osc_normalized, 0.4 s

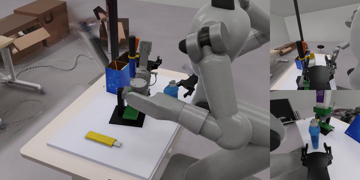R 165 -134 101, 42 84 -34, 90 -44 0, 71. L 263 66 359, 25 -97 4, -97 -25 0, 71. Camera -165 1132 935, 35 -76 -54, -91 -42 0

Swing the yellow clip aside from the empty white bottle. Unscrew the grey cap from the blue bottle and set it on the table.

[0.028, 0.055, -0.021, -0.005, 0.002, 0.000, -1.00, -0.015, -0.056, -0.015, 0.001, -0.002, 0.014, -1.00]
